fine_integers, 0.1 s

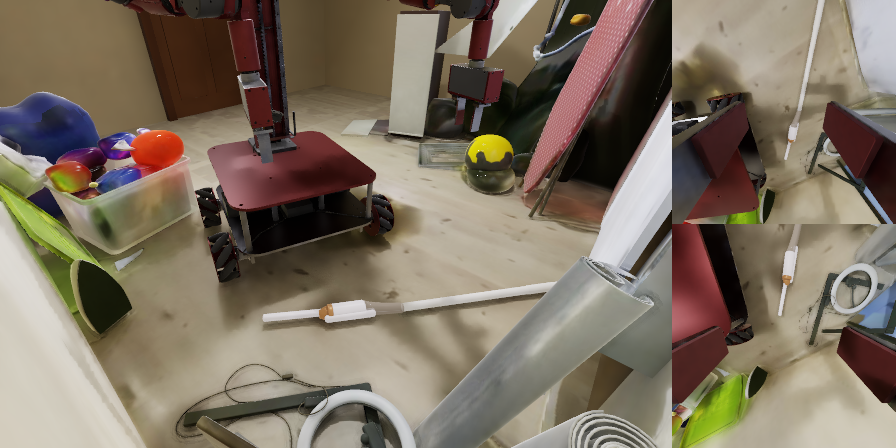R 469 -190 594, 4 4 -100, 99 -13 3, 92. L 509 387 585, 5 4 -100, 99 -14 4, 62. Base. Camera 1180 -353 873, -74 36 -56, 44 90 0
46922,-19042,59372,-23510,-20725,-836,9183,50902,38728,58531,23686,20590,948,6240,0,0,0

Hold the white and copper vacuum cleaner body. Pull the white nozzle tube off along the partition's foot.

46058,-17623,58660,-22777,-21496,-92,9177,50605,38595,57908,22710,21702,2,6012,4,-2,6
